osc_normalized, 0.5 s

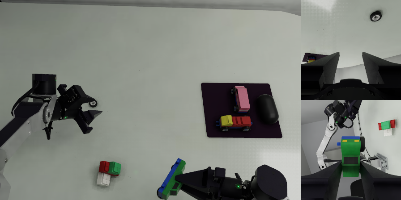R 159 -51 213, 13 99 -8, -20 -5 -98, 31. L 394 198 108, 45 -55 -71, 80 59 5, 46. Camera 23 16 885, 46 2 -89, 5 -100 1

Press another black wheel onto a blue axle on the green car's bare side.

[0.001, -0.004, -0.003, -0.099, -0.662, 0.058, 0.62, 0.105, 0.245, -0.188, -0.017, 0.047, 0.138, -0.05]
